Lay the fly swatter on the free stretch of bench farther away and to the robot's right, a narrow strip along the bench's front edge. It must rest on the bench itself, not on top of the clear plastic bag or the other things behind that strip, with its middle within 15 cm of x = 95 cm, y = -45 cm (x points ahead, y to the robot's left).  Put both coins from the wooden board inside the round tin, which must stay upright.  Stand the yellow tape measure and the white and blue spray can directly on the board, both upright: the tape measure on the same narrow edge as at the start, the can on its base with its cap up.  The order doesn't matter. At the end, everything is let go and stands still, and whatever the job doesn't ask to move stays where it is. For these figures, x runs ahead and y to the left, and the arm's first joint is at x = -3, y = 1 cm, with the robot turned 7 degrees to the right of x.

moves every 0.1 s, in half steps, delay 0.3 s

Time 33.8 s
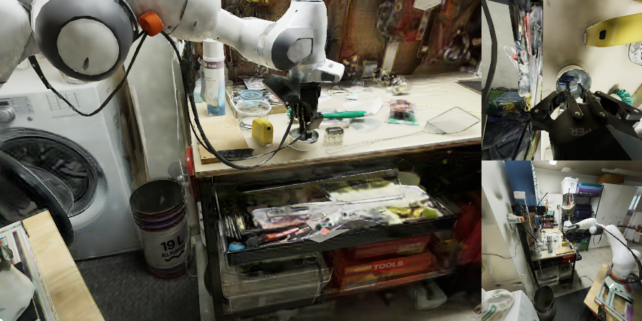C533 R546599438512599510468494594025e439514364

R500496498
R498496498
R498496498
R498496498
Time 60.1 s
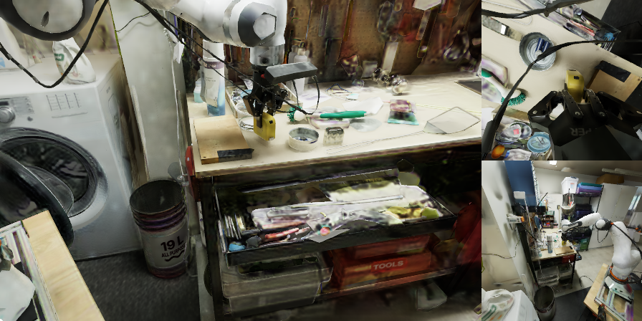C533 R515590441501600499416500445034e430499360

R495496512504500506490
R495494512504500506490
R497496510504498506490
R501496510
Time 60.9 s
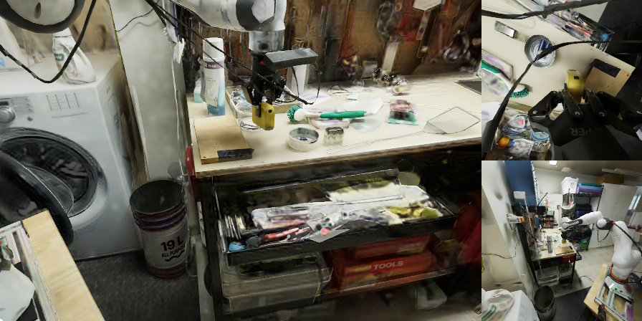C533 R514584442499600499416499445034e428498360

hold
hold
R500498498
hold
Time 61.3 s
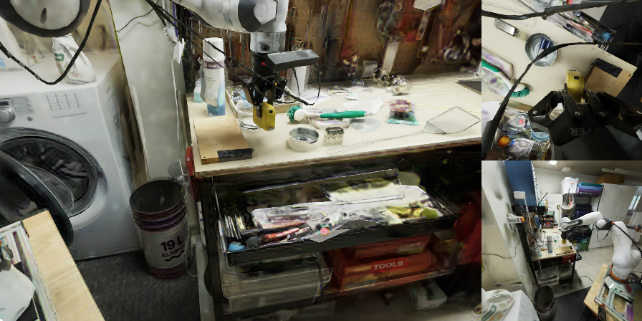C533 R515585443499600500417499445034e429499360

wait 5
R475498487500514498490
R451498479500526498490
R424498468500540498490
R406496462500550496490
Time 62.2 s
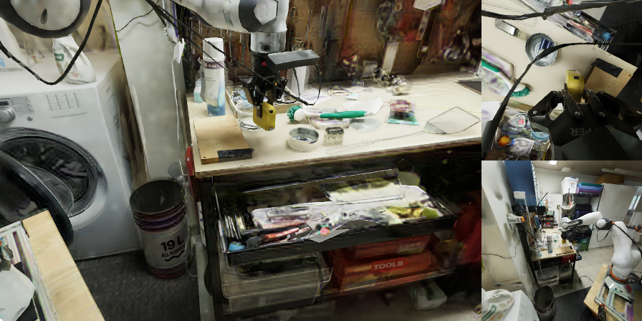C533 R515585443499600500416499445034e428498360

R422496463500540494490
R417496457500544494490
R415498453500548494490
R431500458500540494490
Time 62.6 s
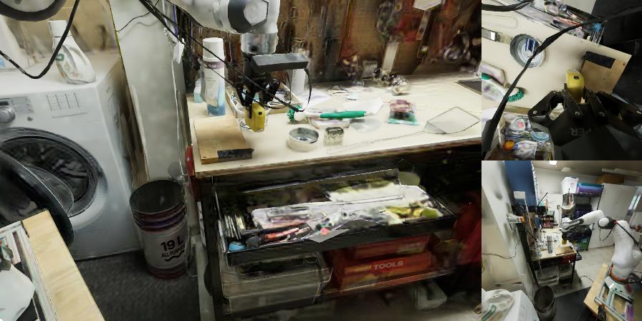C533 R505585441496600500408497461034e423492358

R431502456500540492490
R437502460500540492490
R440504462502540492490
R458502466502530492490
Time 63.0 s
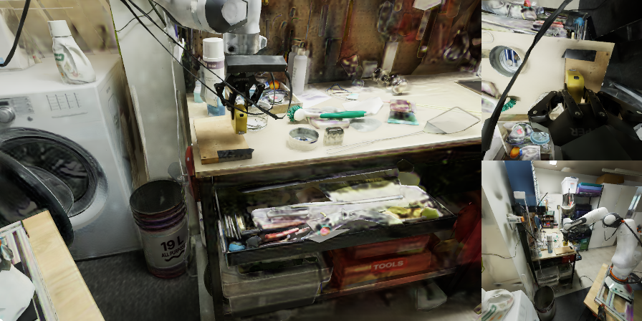C533 R494584437496600500403496478034e415486355

R468510472502524492490
R478516475502520492490
R483520479502516492490
R489518483504514494490
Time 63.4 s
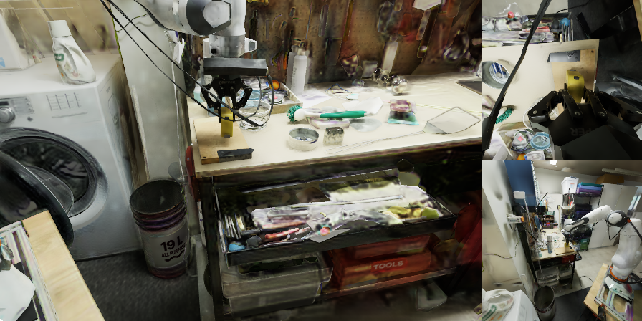C533 R487585434496600499400496491034e409482353

R495516486504510494490
R499514490504508494490
R503514490504508492490
R504516492504508492490
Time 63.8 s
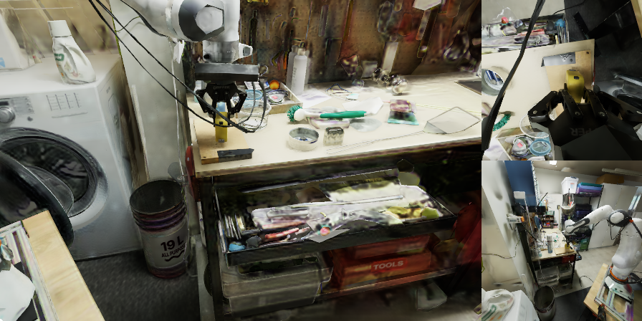C533 R484589433496600499400496496034e407481353

R504518492502508494490
R504514492502506494490
R506508494502506494490
R508506496502506492490
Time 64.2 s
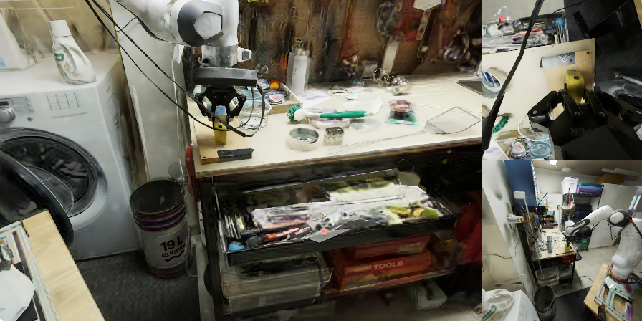C533 R484591432496600500400496496034e407481352

R508504496502506492490
R508504496502506492490
R508504496502506492526
R506502494502504494526
R504500494500502496526
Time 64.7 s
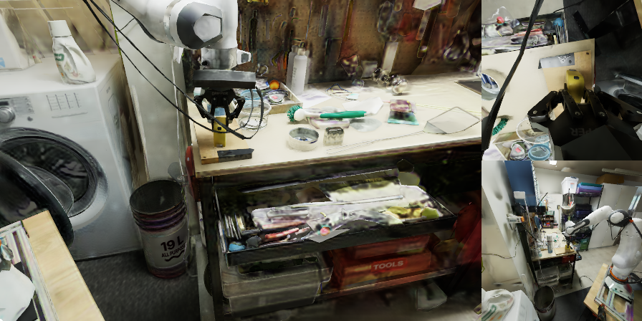C533 R484592432496600500400496497034e407481352

R500500494500502496518
R498502496498500498509
R496504498
hold
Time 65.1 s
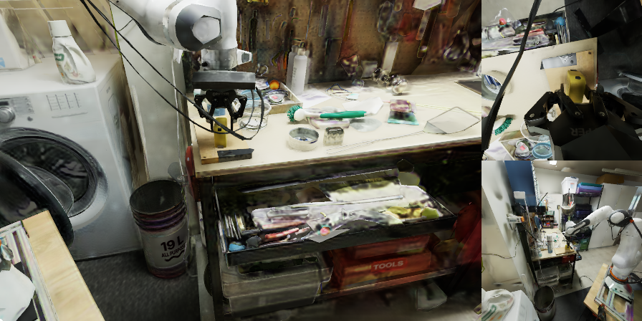C533 R485592432499600501400499499055e406480352

hold
hold
hold
hold
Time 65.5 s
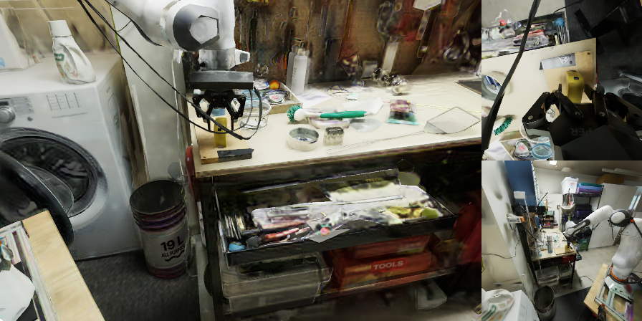C533 R484592431500600500400500499060e405480352

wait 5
R502472502
R502442502
R500414504
R494396504
R487410519516502503500
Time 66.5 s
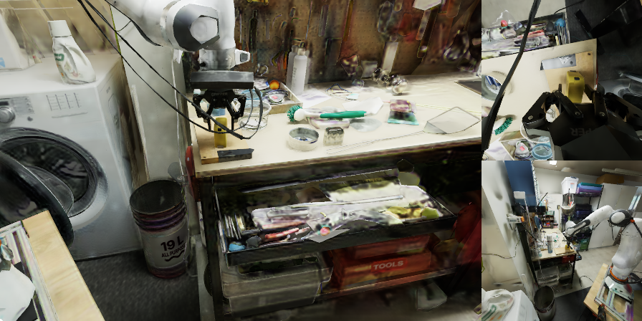C533 R485590432501600501400501499060e405480352

R480430533534502504500
R475454544548502503507
R479470545554502501507
R478478541556504497508
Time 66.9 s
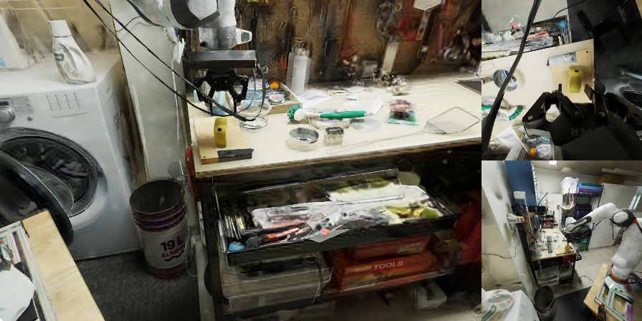C533 R485578435501600506400501501060e401478351

R478480541556504495500
R479478543556504495506
R479476543556504493500
R481474543556504493507
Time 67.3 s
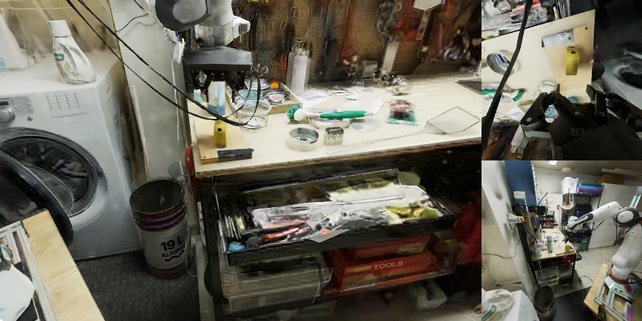C533 R484574443501595530400500503068e396476349

R483474543554504493500
R483474545554506491506
R483474549554506491500
R483474551556506491506
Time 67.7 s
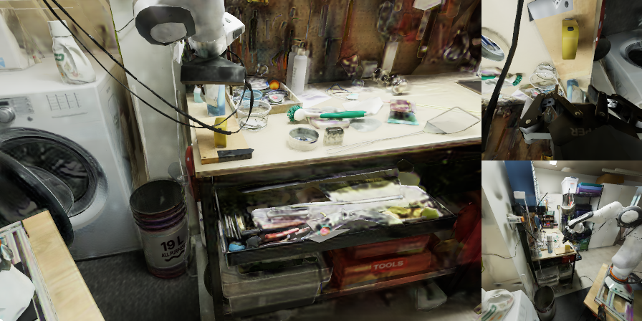C533 R481570452504580559400499507076e392475348

R483472553554506491500
R487472553554506491506
R487474557556506491500
R488476565554500493505
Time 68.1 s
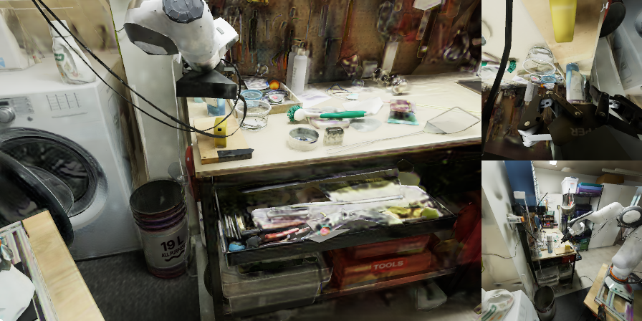C533 R480567459507563577401499510081e391475348

R494480564550496493500
R499484552540496494500
R507486548532492494500
R512482541528490492500
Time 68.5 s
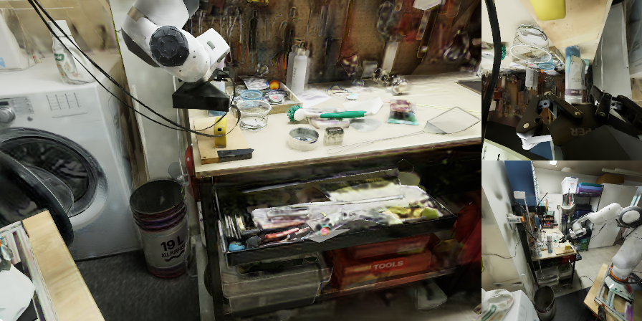C533 R476564467511539591401498513089e393475349

R516478539524490493500
R518478537522492495500
R518480535522494495500
R516480533520494495500
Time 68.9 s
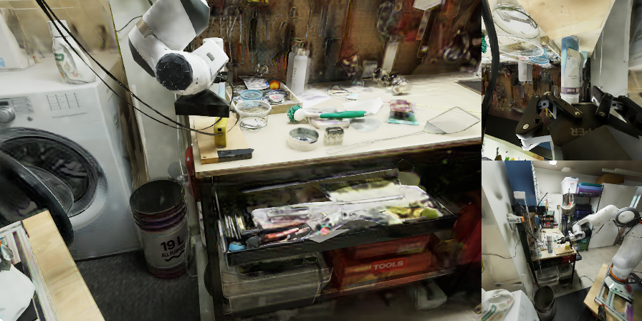C533 R475564472507529595400498508089e397477350

R516482533520492495500
R518482529520494495500
R517482523516496495500
R519484517514498495500
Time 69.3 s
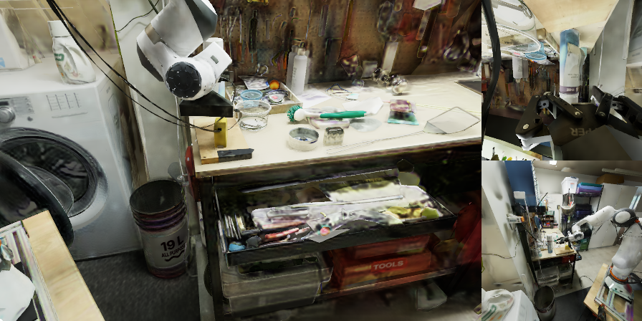C533 R475564475503525597400498504089e401478351

R517482513512500495500
R515480511512500495500
R515480509510500495500
R515480509510500495500
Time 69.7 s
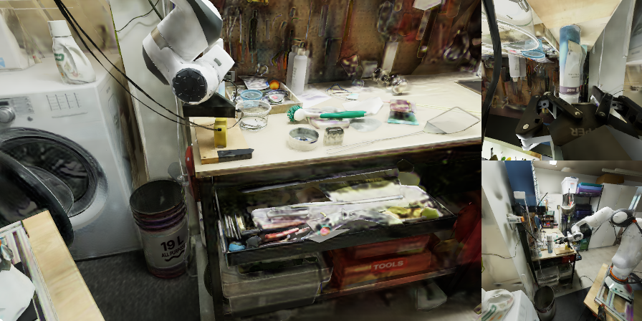C533 R475564477501521598400498502089e403479352

R514486507508500498500
R510492505506500498500
R504498504
hold
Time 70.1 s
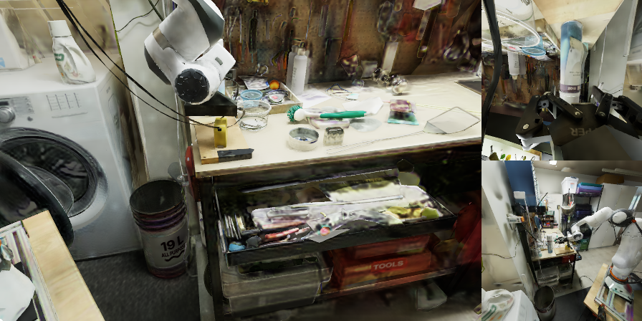C533 R476562478501519598400499501089e404479352

hold
R496498500
R496498500
hold
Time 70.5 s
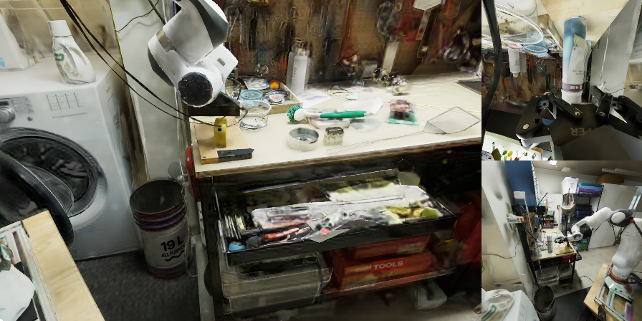C533 R477562478501517599400500502089e405480352

hold
hold
hold
R497500516
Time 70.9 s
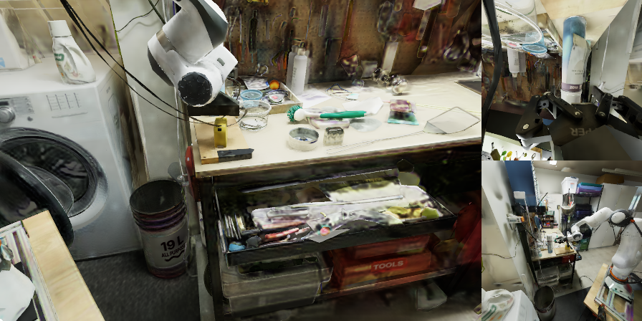C533 R477561479501517599400500501089e406480353

R492500537
R492500561
R495506576
R501510588
R505514590
R510516570
R513518545
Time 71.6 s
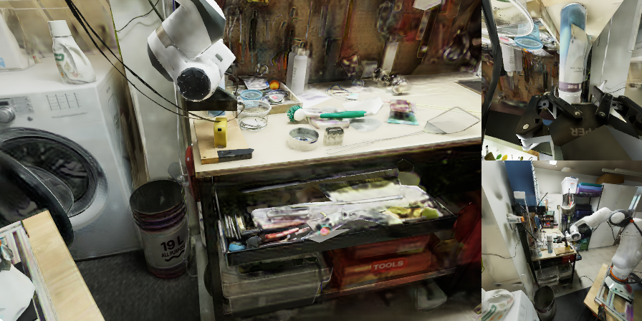C533 R475559485500516599400500500089e407481354

R513518523
R513516513
R509512510
R504508508
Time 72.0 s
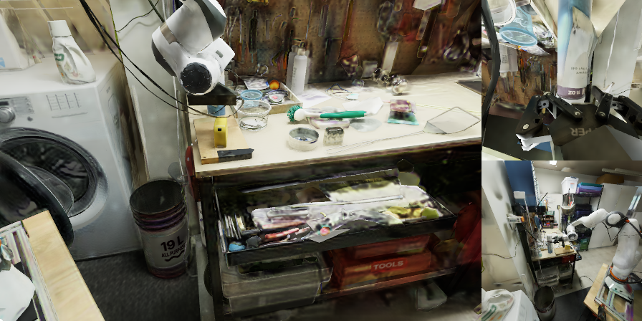C533 R475560494500515599400499500089e410484358

R500506506
R500504502500502500460
R502502498500502500460
R502502496500500500460
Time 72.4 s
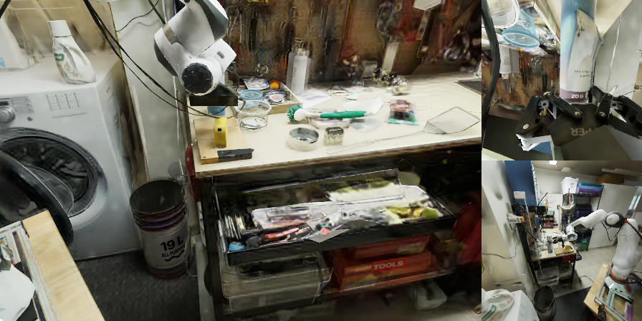C533 R476561495501517599400500501089e412485359

R502500496500500500460
R500500498500500500460
R500500498500500500460
R500500498500500500460
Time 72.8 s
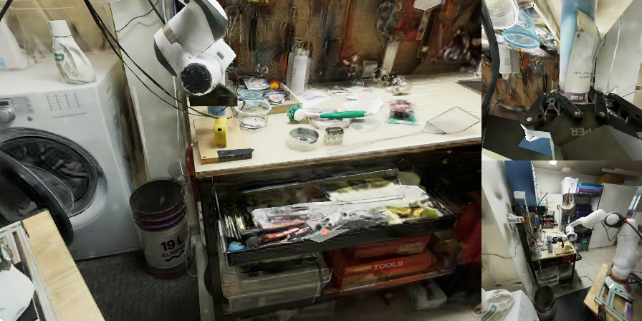C533 R476561496502517599400500502066e412485359

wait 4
R500482496
R500466496
R500438498
R496410498
R492412500
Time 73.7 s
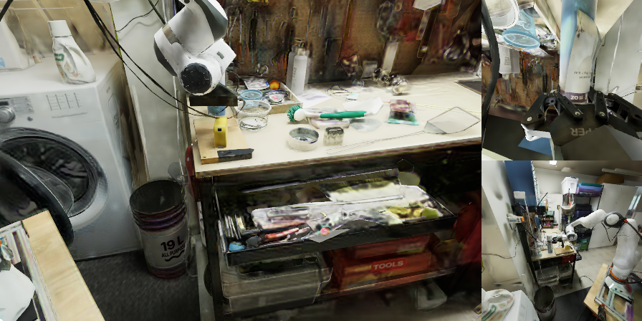C533 R476561496502517599400500502065e411485359

R488428501
R486450499
R486468499
R488478499
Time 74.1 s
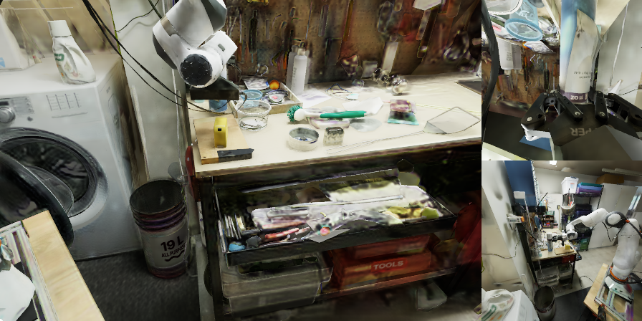C533 R478554495504516599400500504065e409484358

R488478499
R490478499
R492480498
R494486500
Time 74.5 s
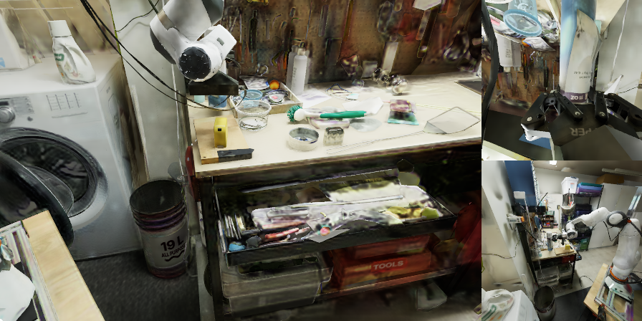C533 R477553495503517599400500503065e407483358

R494496500
R496504500
R496508498
R498506498
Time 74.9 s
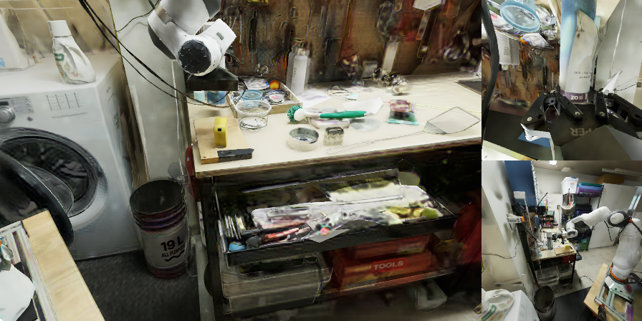C533 R476549495502517599400500502065e406482357

hold
hold
hold
hold
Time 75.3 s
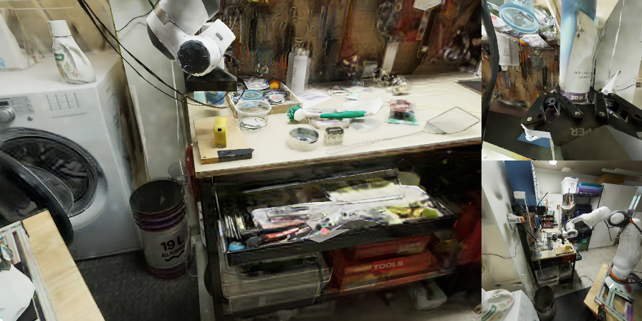C533 R476550495502517598400499502065e406482357

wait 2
R505498478
R507500455
R508500427
R503498408
R500496396
R495494390
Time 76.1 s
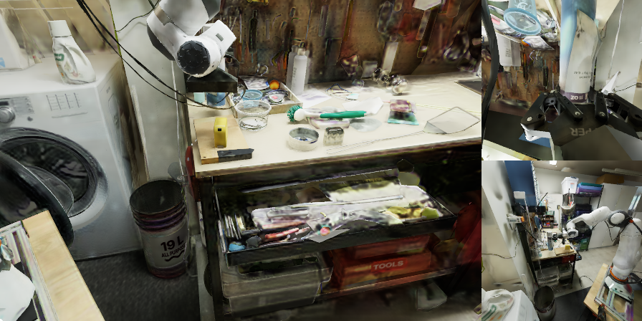C533 R477551493503518598400499503065e405481356

R493492390
R492490394
R489490420
R488494433
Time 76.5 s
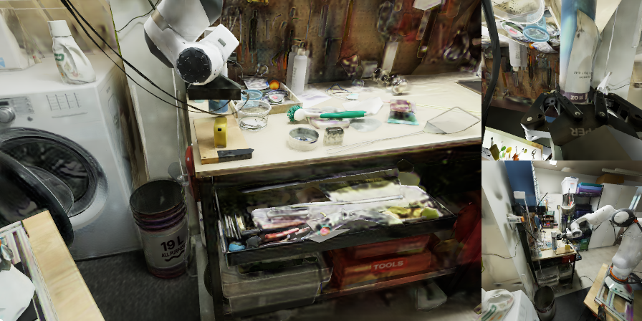C533 R479552477503518598400501503065e400478351

R487496445
R489498451502496504490
R492504458
R494508468
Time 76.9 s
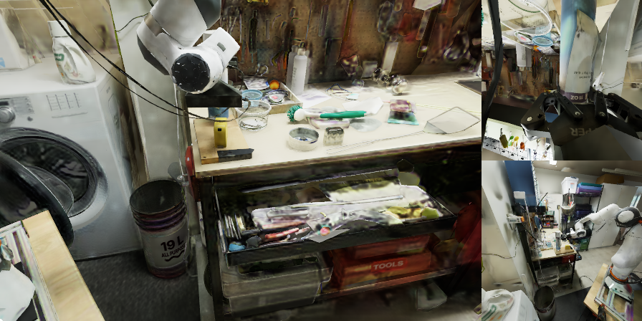C533 R480552468504518598400501503065e396476347

R495508478504496502490
R495504486506496502490
R496504492506496500490
R498506496506498500490
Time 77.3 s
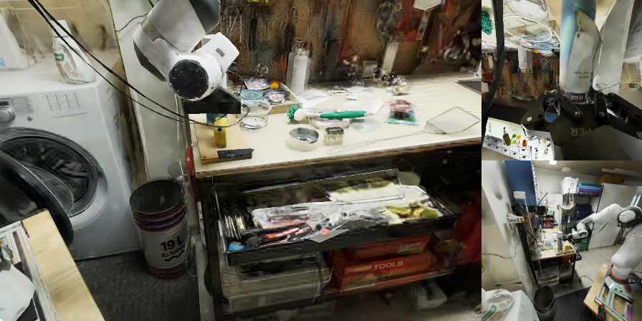C533 R479555462503519598400500503065e394475346

R500508498
R502512498506498498490
R504508500506498498490
R506506500506498500490
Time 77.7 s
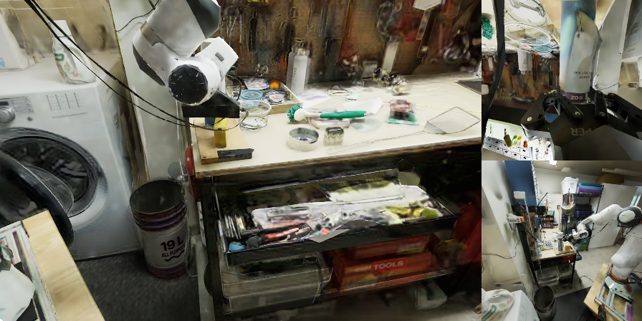C533 R478556461503519598400499503065e394475346

R506504500506498500490
R506504500506498500490
R506504500506498500490
R506504500506498500523
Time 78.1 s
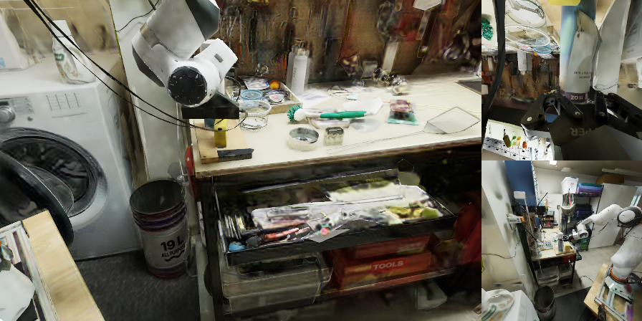C533 R478557461502519598400499503065e394475346

R506506502506498500523
R504504504504500500523
R506506504502500500516
R504506506500502500508
R504504506
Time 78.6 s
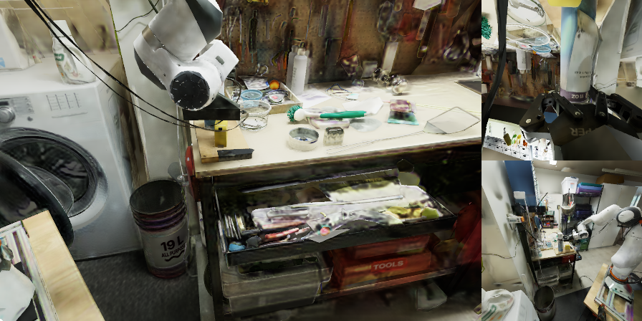C533 R478557460501517599400499501076e395475346

R502502504
R500502504
R498502504
hold
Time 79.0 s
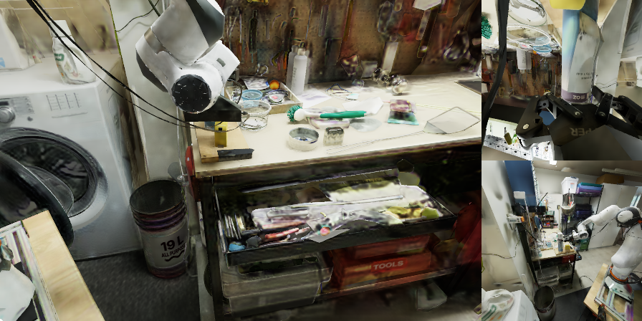C533 R479557460501516599400499501088e396475346

hold
hold
R504504498
R504502498
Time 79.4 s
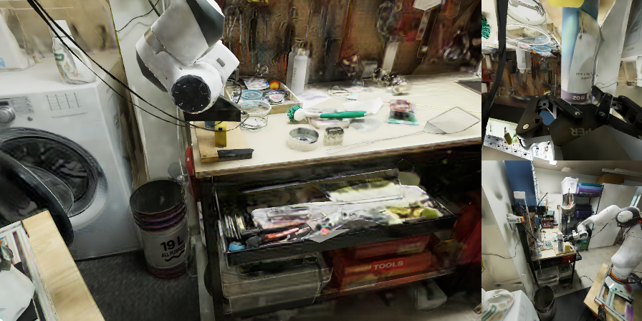C533 R478557461501516599400499501088e396476346

hold
hold
hold
hold
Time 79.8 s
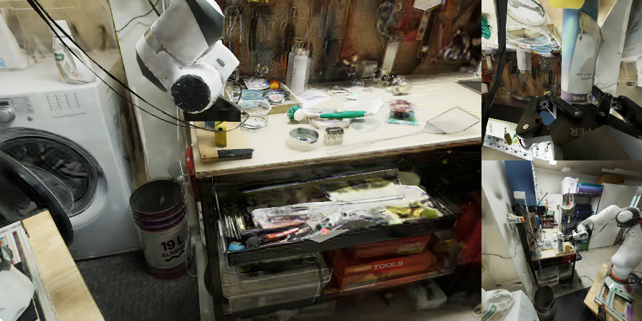C533 R478557461502516599400499502088e396476346

R499496478
R497492454
R496482430
R489476417
R479472423
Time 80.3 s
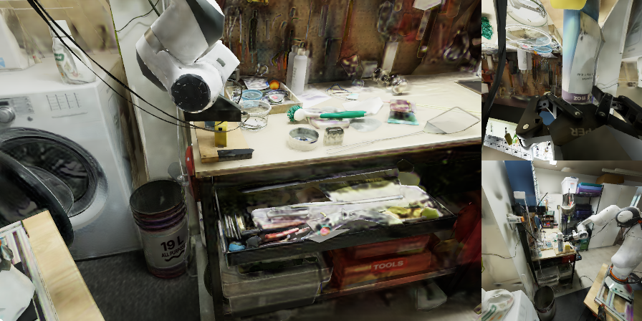C533 R480557460503517599400500503088e396475346

R473456411500494502500
R466442402500492504500
R467450418500492504500
R466464440500494504500
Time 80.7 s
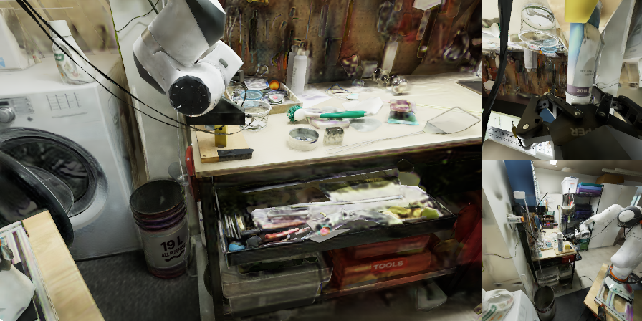C533 R482555451505517598400501505088e392474344

R464482466498494506500
R463494482498492506500
R467500486498492506500
R469500486500492506500
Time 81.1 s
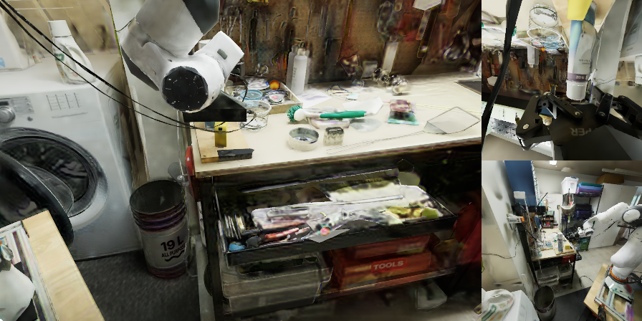C533 R483549443505516599400502505088e386473341

R477498485500494504500
R485496489
R494496492
R498496498
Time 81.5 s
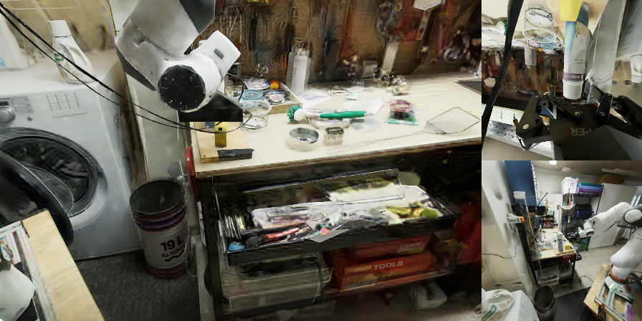C533 R479549442502517599400500502088e384472341

hold
hold
R502502504
R502502504
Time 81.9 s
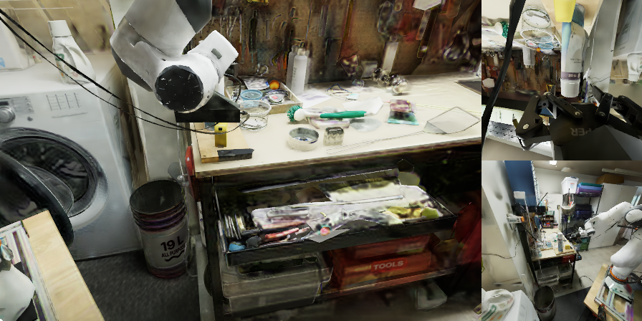C533 R478548440501517599400500501088e383472340

R502502502
R504502502
R504502502
R504502502
R504502502
R504502502
R504502502
R504502502
R504502502
R504502502
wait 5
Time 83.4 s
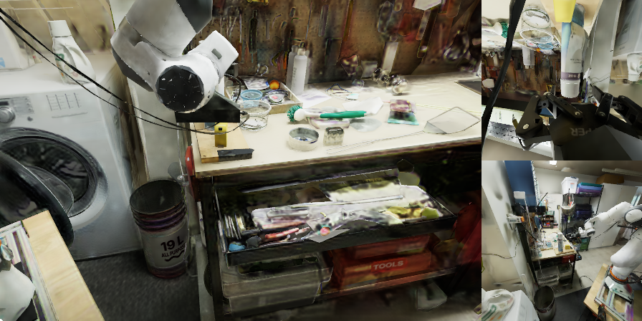C533 R478549441501517599400499501088e383472340

done
